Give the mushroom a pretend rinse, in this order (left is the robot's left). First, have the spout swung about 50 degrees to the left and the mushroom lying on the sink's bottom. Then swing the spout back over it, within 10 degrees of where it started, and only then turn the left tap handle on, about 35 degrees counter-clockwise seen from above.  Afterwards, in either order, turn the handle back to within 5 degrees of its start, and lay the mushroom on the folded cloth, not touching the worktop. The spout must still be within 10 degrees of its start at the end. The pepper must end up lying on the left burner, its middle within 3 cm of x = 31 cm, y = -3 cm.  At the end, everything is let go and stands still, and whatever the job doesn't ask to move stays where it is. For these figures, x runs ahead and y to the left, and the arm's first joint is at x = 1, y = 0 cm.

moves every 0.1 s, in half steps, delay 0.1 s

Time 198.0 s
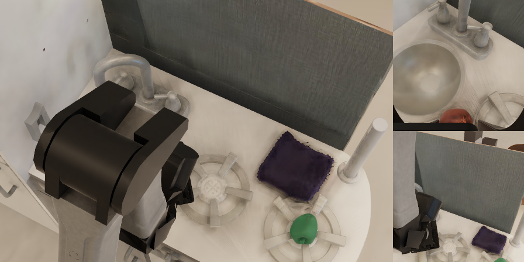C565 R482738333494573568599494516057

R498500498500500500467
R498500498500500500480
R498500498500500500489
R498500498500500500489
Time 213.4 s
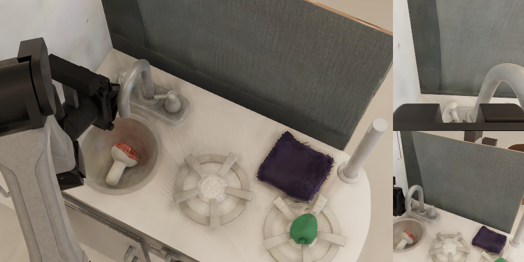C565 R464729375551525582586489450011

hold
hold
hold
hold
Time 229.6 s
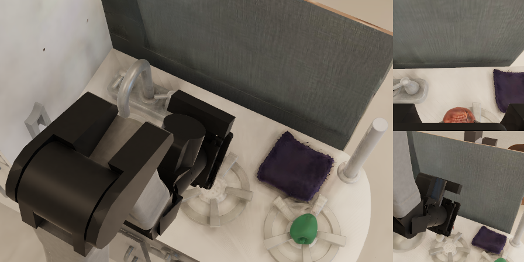C565 R503725342539560570587501450035

R559496513502494498490
R561498513500494500490
R577500514500496500490
R567496508
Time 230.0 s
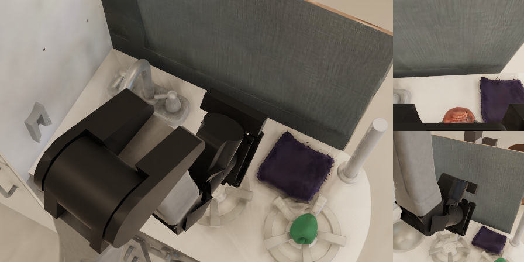C565 R514725343540560569586502449035

R563498509
R563504509498496500490
R577506510
R564500507
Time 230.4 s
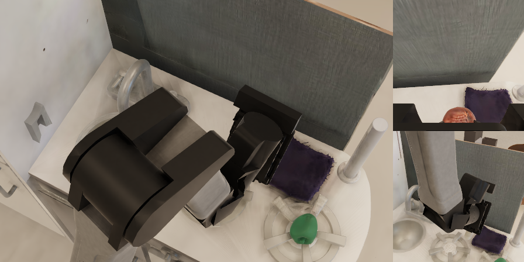C565 R526725345541559569585502448035

R554508505498498498490
R542518504496496500490
R542524502494498502490
R542518500494498502490
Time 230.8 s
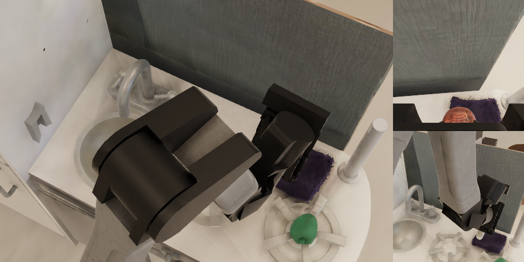C565 R535727345541560568585502447035

R530508502
R520512505496498500490
R512518503494498500490
R510522501494498502490
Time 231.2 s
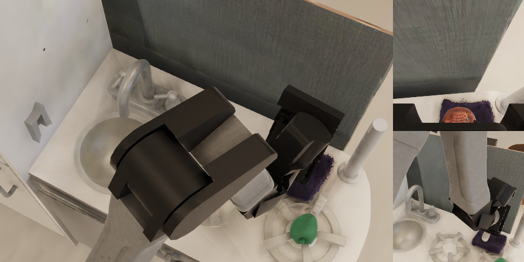C565 R540729345541562567584502446035

R512520499494498502490
R514514501
R516510503496500498490
R516508503
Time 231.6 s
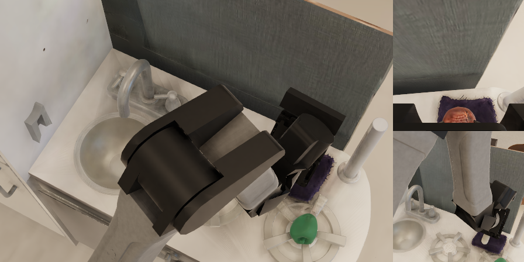C565 R540732345539565565585503447035

R514506503496500498490
R514506503
R514504501
R514502501
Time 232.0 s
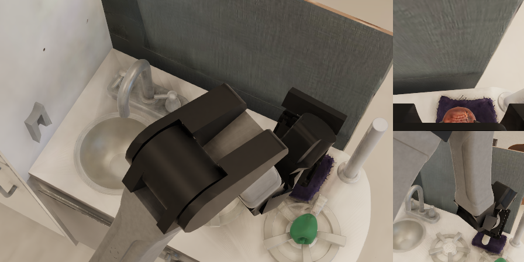C565 R540733345538566565585503447035

R512502501
R512500501
R512500501
R512498501
R512498501
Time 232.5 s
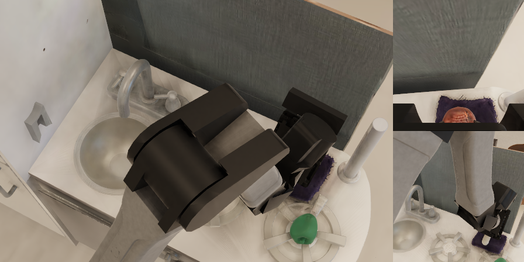C565 R540734345538566565585503447035

R510498499
R506500498
R502502498
R502502496
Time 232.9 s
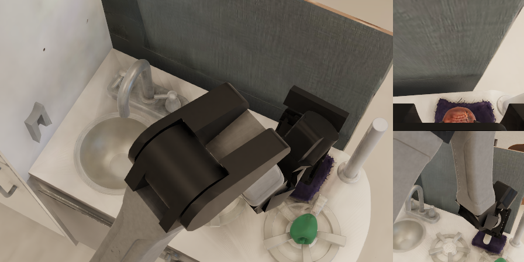C565 R541734346539566565585502448035

hold
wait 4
R500500500500500500508
hold
R498500500500500500514
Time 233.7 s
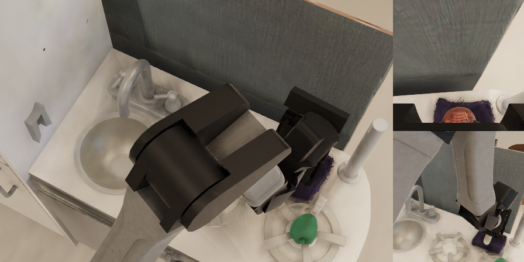C565 R542734346539566565585502447036

R498502498500500502512
R492492492498498502520
R487482487498498504511
R481458473498498504511
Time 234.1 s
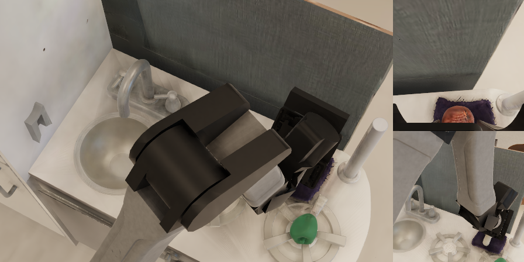C565 R541734345538567564585502447058

R476432463
R477420445502496498505
R478426433504494496500
R475452439504492500500
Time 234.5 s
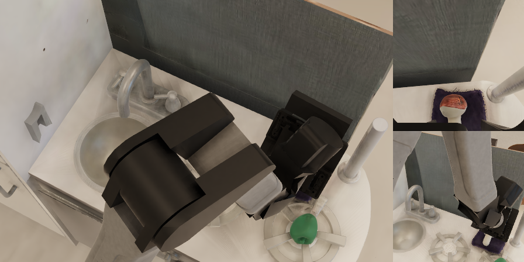C565 R541726338540568562584500445066

R466476432502492504500
R462488432500492506500
R462488424502494504500
R471484445504494502500
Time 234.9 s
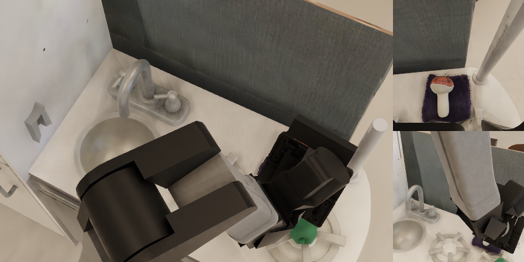C565 R539724325541569560583500444067

R476482455506492500505
R478484463506492500505
R476486461506492500500
R476486465504492500500
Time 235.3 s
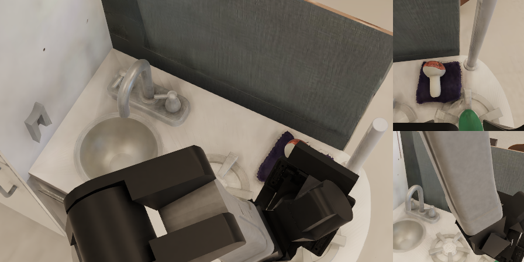C565 R538723315541570559581500442071

R477486475506492500500
R477486489506490500500
R482492495506492500500
R484496499506492500500
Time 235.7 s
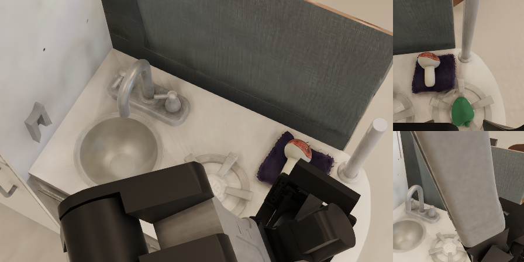C565 R538723310541570558581500442071

R484500499506494500500
R486504497506494502500
R486510497506496502500
R486510499506496502500
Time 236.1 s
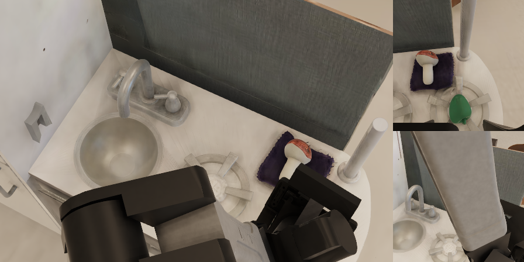C565 R538723308542570558581500442071

R484510505506494502500
R486504509506494500500
R489500511508494498500
R489498511508494498500
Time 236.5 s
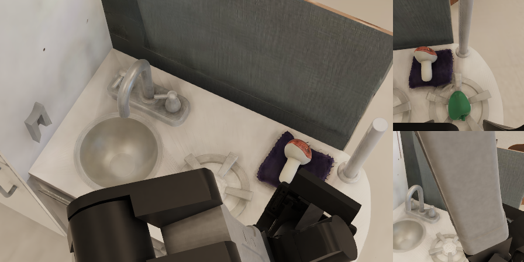C565 R538725307541571557581501441071

R489498511508494498500
R492498508506494498500
R498494506504496498500
R502494504
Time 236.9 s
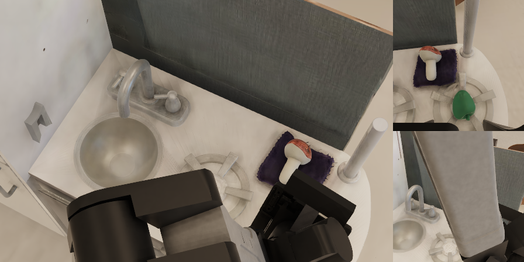C565 R536725308540570560582502443071

R502496502
hold
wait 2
R502500500502494498500
R502502500502484496500
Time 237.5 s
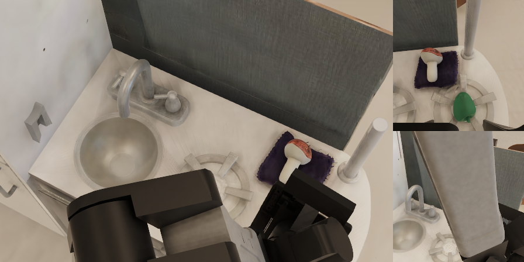C565 R536725308539569561583502444071

R508506500502480496500
R512514499500478496500
R518522507496482500500
R525526513492486502500
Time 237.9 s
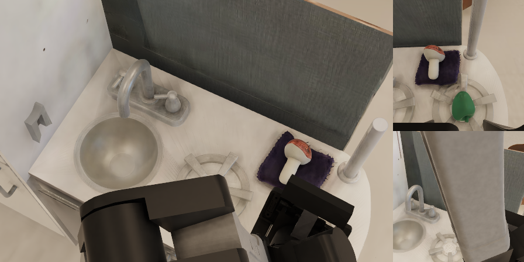C565 R537726307536567564587501450071

R521530517490492505500
R513532517488496509500
R505532518488498509500
R503526512488500509500
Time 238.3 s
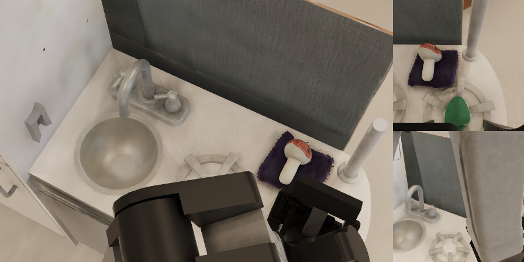C565 R541730309533569565589500454071

R504524506488502507495
R504524502488504507495
R504524502488504507500
R504522504488502507500
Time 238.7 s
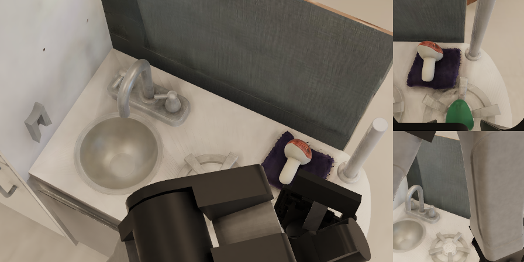C565 R541733311531571564590500455065

R506518504488502507500
R506516502490504505500
R502516500490504507500
R498518498490504507500
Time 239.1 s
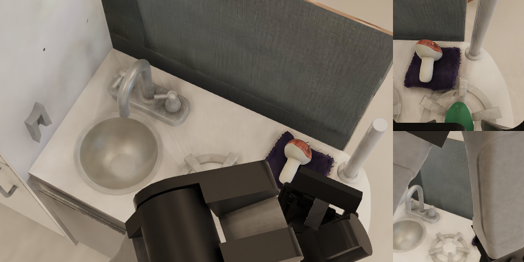C565 R541734311531572563590500456066

R500516500490504507500
R502512502492502504500
R502510500492502504500
R502508500492504504500
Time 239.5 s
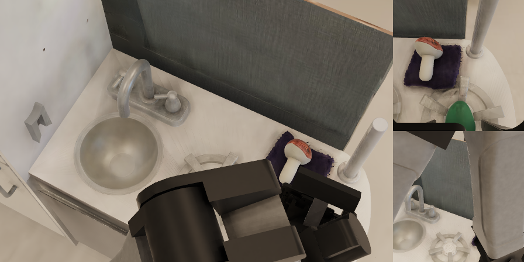C565 R541735311530573562590500456066

R502508500492504504500
R502508500492504504500
R500508500494502504500
R496508496496504506500
R494508496498502506500
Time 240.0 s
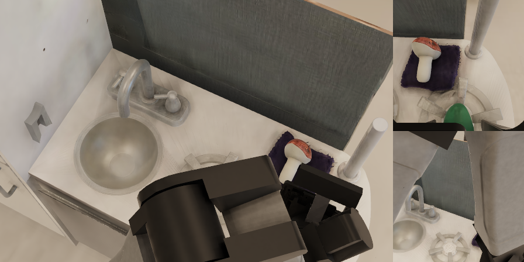C565 R542736312530574560590499456066

R496504498
hold
hold
R504498502
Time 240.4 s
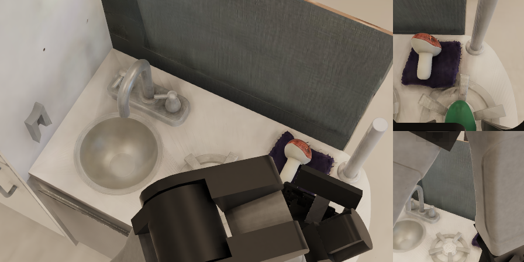C565 R541737311529575559589501455066

R502498500
hold
R502498500500500498463
R502498500500500498463
R502498500500500498477
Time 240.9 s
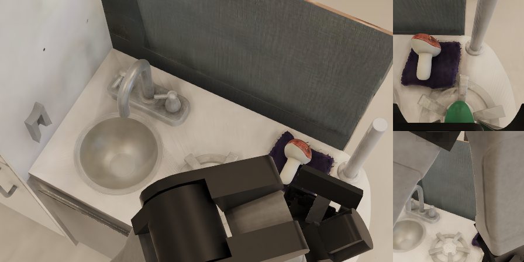C565 R541736311529575559589501455046

R502498500500500498491
R502498500500500498491
R500498500500500498491
R492482502500502500490
R482464503498504504490
R465446516500506502490
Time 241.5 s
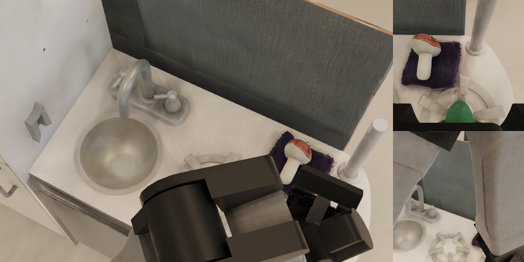C565 R541736311529576559589501455039

R451432527500506498490
R430448538502506498490
R418470540500508500490
R428488530500508502490
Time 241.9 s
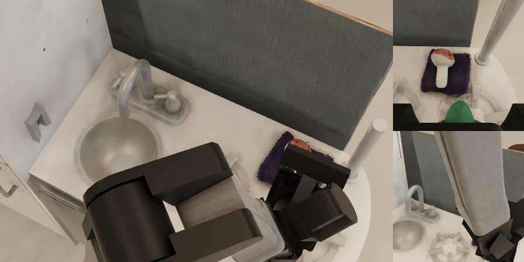C565 R534728317530575559589500455039

R437490529502508498490
R448482535504508492490
R450478539505508490490
R444486545507504490490
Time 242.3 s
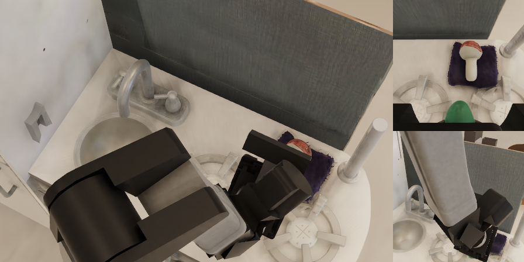C565 R520729321527578557589502455039

R450494543509506489490
R456498538507506490490
R477494527508508492490
R489500521508508492490
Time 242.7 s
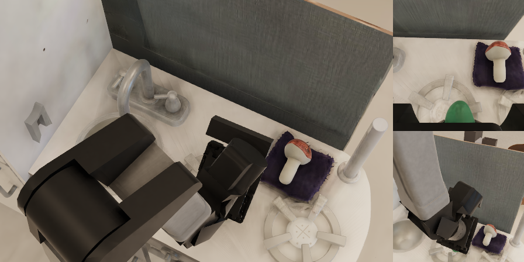C565 R509730327527577558590501457039

R493510512506508494490
R486522507504504496490
R480524503
R486518503
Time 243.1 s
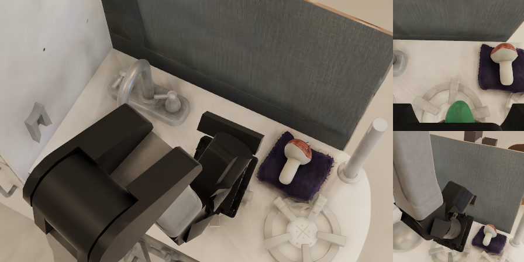C565 R507732329529576558589500455039

R490510507504502498490
R492508508
R490508509
R488510507
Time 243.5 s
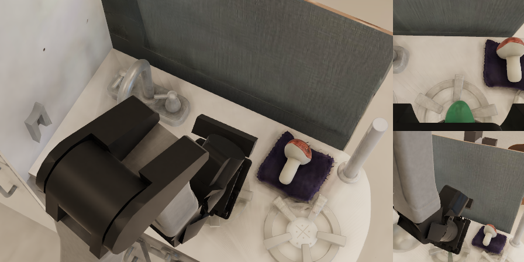C565 R505735330529576558589500455039

R490508503
R494504500
hold
hold
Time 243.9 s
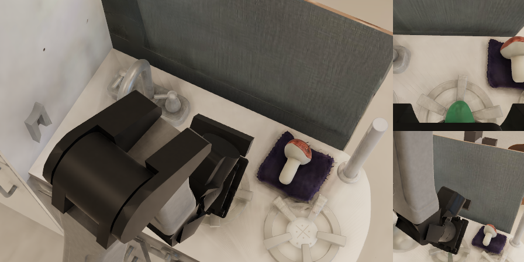C565 R504736331529576558589500455039

R496502496
R496502496
R496502496
R496502498
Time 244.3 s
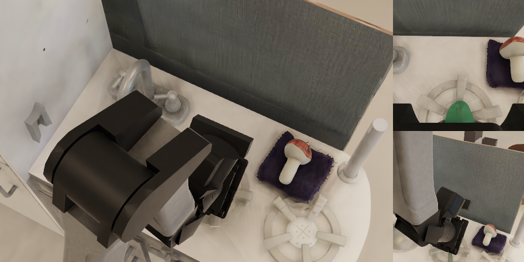C565 R504736331530575559589500455039

hold
hold
hold
hold
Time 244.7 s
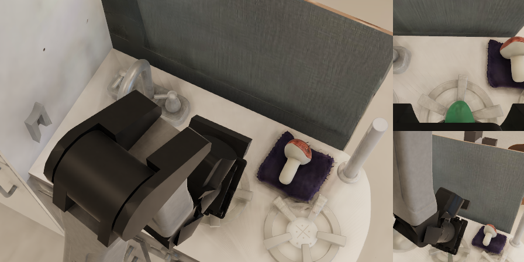C565 R504736331530575559589500455039

R500502498498500500508
hold
R498502496496498502514
R496502494496498502509
R489496485492498504517
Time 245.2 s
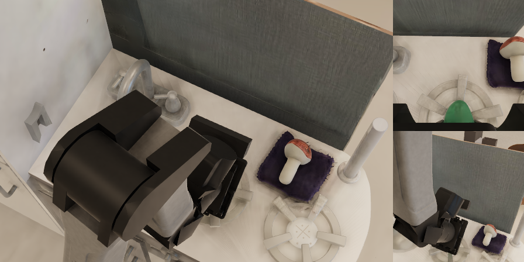C565 R504736331530575559589500454048

R483488475490498507508
R474464463488498509512
R472440457488498509500
R484402471498498502500
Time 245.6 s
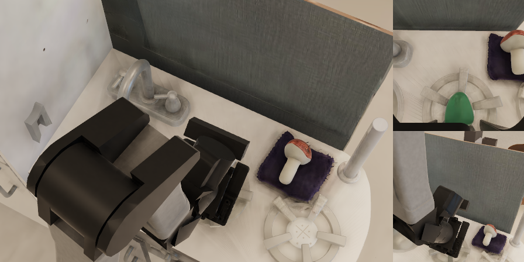C565 R502733328529577556589500454064

R493382478504498496500
R489420479
R489466479494498504500
R489502479488498509500
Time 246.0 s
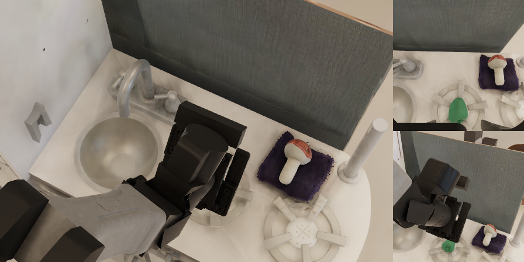C565 R502716328533572562589499455065

R493506484490498507500
R502498494
R506492500
R506490504
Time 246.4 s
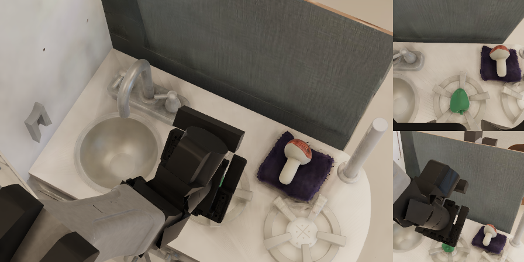C565 R500718325530576558589499454065

R506490508
R504492506
R502494504
R500496502
